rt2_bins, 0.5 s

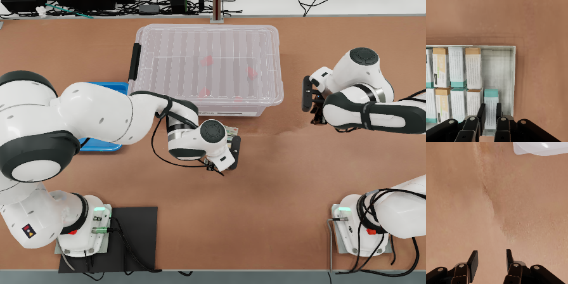R 347 -359 152, 0 0 -100, 99 -13 0, 42. L 216 32 39, 7 1 -100, -98 16 -7, 18. Camera -82 21 1040, 35 1 -94, 0 -100 -1

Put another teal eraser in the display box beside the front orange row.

0 128 128 128 128 128 128 136 128 128 128 128 128 128 255
